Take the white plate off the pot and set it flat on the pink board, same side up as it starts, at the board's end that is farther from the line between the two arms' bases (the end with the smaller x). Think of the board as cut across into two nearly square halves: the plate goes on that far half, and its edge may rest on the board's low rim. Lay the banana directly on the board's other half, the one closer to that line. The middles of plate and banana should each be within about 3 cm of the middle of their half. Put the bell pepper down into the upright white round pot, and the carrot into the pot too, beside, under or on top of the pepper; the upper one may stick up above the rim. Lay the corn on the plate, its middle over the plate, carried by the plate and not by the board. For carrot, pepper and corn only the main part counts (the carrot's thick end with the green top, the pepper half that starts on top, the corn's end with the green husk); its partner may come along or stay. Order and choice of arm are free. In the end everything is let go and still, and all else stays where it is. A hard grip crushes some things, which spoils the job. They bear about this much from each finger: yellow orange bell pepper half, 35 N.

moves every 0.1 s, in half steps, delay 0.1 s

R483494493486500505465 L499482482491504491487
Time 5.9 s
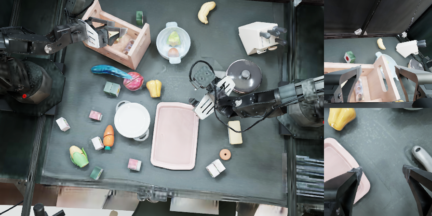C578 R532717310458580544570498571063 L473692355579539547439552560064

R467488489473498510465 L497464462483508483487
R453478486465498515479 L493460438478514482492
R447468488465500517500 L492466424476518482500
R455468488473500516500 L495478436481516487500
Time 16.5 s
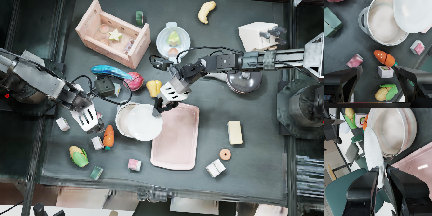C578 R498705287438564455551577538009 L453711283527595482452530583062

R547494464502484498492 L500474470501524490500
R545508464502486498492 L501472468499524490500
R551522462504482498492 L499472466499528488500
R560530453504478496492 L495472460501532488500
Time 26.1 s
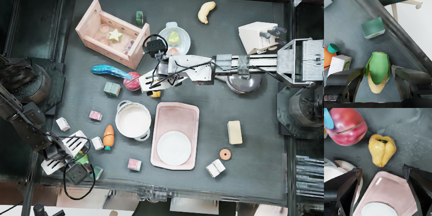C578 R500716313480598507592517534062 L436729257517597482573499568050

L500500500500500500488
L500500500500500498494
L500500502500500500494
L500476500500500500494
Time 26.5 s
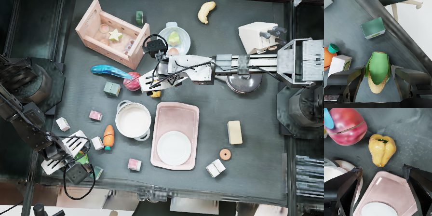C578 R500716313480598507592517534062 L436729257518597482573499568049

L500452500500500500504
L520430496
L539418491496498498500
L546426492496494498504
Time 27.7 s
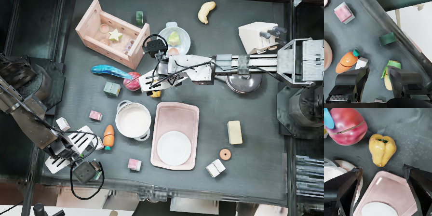C578 R500715313480598507592517534062 L444715259516598485572499569032

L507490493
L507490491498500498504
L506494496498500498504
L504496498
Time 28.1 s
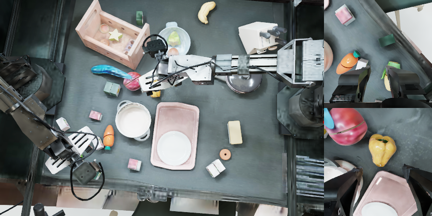C578 R500715313480598507592517534062 L445715258516597484572499569026

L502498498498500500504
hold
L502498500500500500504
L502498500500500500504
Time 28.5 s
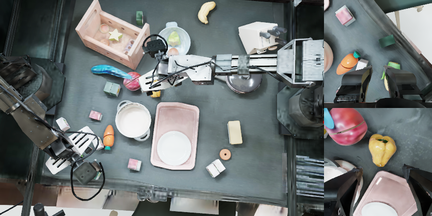C578 R500715313480598507592517534062 L445714258516597484572499569020

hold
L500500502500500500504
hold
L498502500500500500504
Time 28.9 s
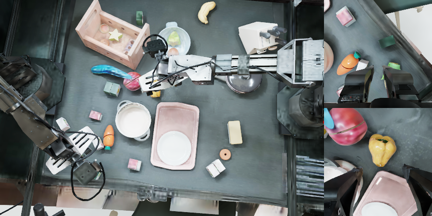C578 R500715313480598507592517534062 L445714258517597484572499569015

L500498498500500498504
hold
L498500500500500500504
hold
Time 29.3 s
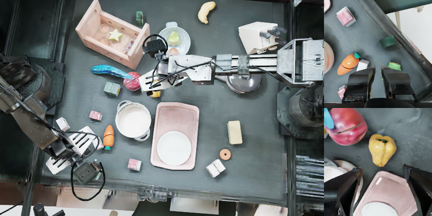C578 R500715313480598507592517534062 L445714258517597484573499569008

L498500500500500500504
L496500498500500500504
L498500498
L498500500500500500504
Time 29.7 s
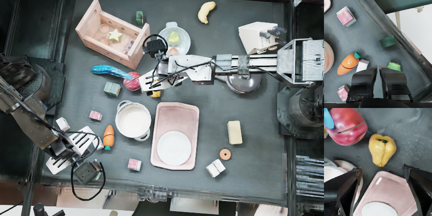C578 R500715313480598507592517534062 L445714258517597484572499569002

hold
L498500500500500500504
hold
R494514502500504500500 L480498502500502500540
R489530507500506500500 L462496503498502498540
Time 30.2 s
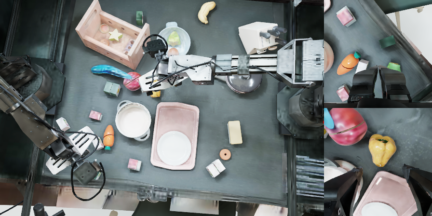C578 R500716313480598507592517534062 L445714258517597484572499569005

R487534507 L450494504498502498540
R490534505 L452496506498504498532
R492526505 L460498507500502500520
R496522504500504500500 L468498507500502500508
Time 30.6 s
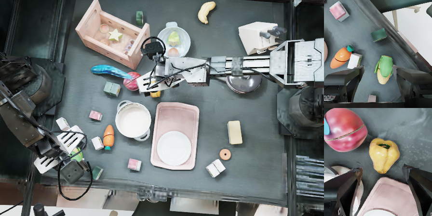C578 R498721313480598508593517533062 L438713258518597482573499569057

R498518504 L474500506
R496516504 L478502506
R496518504 L480502506
R496516502 L483504507
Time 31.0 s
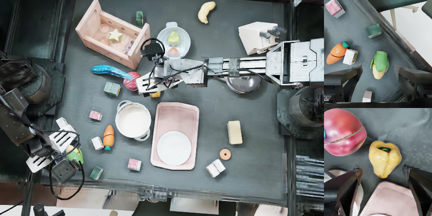C578 R498724314480598508593517532062 L433712258518596481573500568061

R498516502 L483502507
R496516502 L483502507
R498512502 L488504505
R500506504 L494504504
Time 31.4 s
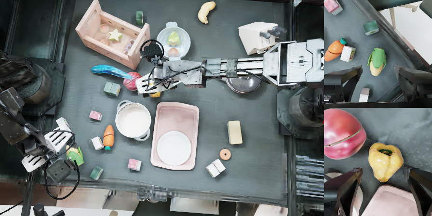C578 R497726314480598508593517532062 L431711258519596481573500568061

R500504502 L496506504
R500502504 L498506506
R498502504 L498504504
R500504504 L498506504
L498504504
L500504504
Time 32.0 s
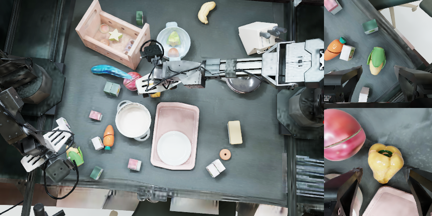C578 R497726314480598508593517532062 L430712259518597481573499568061

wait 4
R502502500500500500494
R500500500500500500494
R502500500500500500488
R502500500500500500488
R502500500500500498488
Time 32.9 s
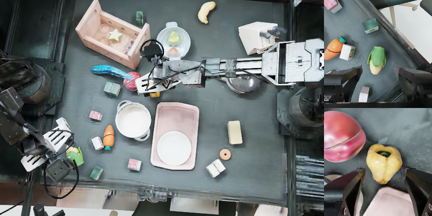C578 R497726314480598508593517531050 L430712259518597481573499568061

R502500500500500498488
R500500500500500500488
R500500500500500500494
R498500500500500502494
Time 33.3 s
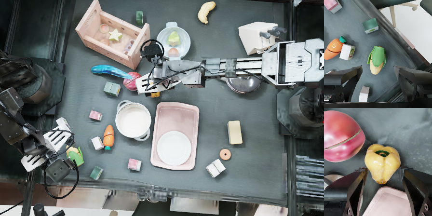C578 R497726314480598508594516531046 L430712259518597482573499568061

R500480498500500500494
R500458500500500500504
R500434500
R494410498
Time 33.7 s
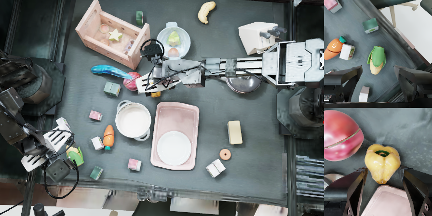C578 R498725314482598508594515531046 L430712259518597482573499568061

R491402493
R489398487
R487410485
R482412473
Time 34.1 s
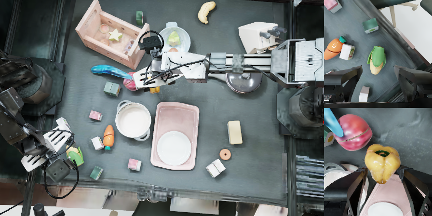C578 R497711314482598508594515530046 L430712259518597482573499568061

R475414458
R472412452
R465436439500498504500 L500510504498512498500
R458460429 L501522510498524498500
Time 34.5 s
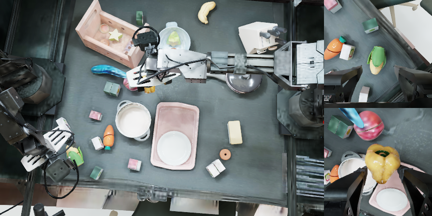C578 R493698310481598508594516529046 L430712259518597481574499567061

R458478427 L503524514498524500500
R458504425 L505526512500518502500
R458524429502498500500 L505532508500514502500
R461534433 L506534506500510502500
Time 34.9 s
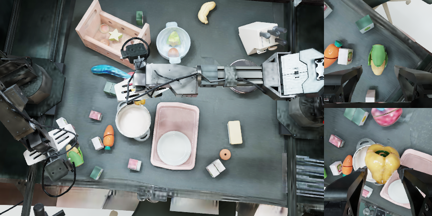C578 R486696299480598509594517528046 L430716261515596478584499554061

R467536442 L506532502
R476534454 L506530500
R483532465 L504524498
R484524473 L504518498
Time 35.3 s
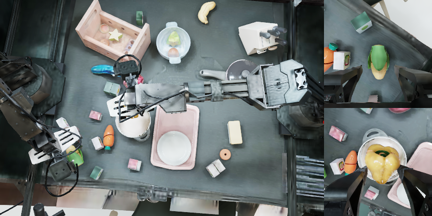C578 R481703291481598509595516528046 L431722260514596478586499550061

R486516473 L502516500
R490508479500498502500 L504512500
R492506481 L502514500
R494506480 L504516500
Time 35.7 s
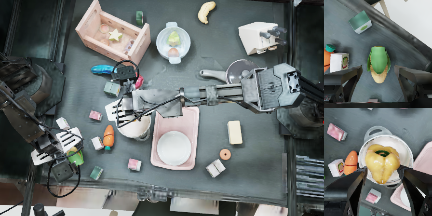C578 R479707290481598509595516528046 L431724260514596478586499550061

R494508480 L504516500
R495508482 L504518502
R497514482 L504516500
R497508482 L502512500
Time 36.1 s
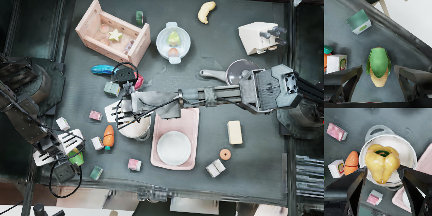C578 R478710289481598509595516528046 L432727259514596478587499550061

R501502486 L502506504
R501498484
R501498486
R501498488
R501498486
R501498488
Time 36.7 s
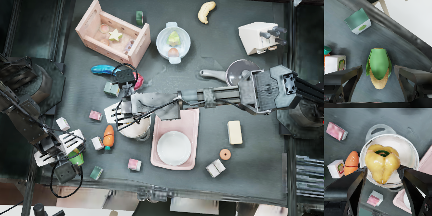C578 R478710288480598509595517528046 L432728259514597478586499550061

R502500494
hold
hold
hold
